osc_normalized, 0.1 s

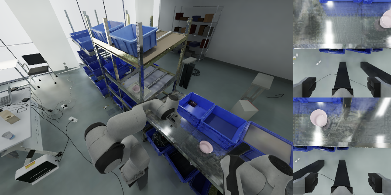R 335 -250 332, 2 0 -100, 2 -100 0, 78. L 336 247 327, 0 1 -100, -1 -100 -1, 78. Camera -119 -10 1045, 49 56 -67, 76 -65 0

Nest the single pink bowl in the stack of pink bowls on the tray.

[0.000, 0.000, 0.000, 0.000, 0.000, 0.000, -1.00, 0.047, -0.051, -0.050, -0.022, -0.013, 0.001, -1.00]
